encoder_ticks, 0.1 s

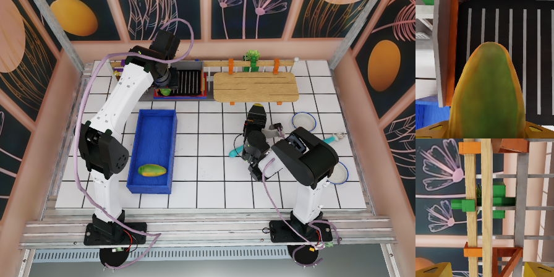R joints 35 108 28 83 47 88, 391 -177 144, 98 -20 4, 4 -1 -100, 44. L joints -25 116 125 -72 -14 -23, 447 137 236, 50 3 -87, 1 -100 -3, 34. Camera -164 1 945, 48 0 -88, -1 -100 0
2442,3276,2371,2995,2579,3045,44,1758,3366,3465,1234,1892,1792,34

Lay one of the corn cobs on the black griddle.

2442,3276,2371,2995,2579,3045,44,1763,3380,3480,1283,1911,1806,27
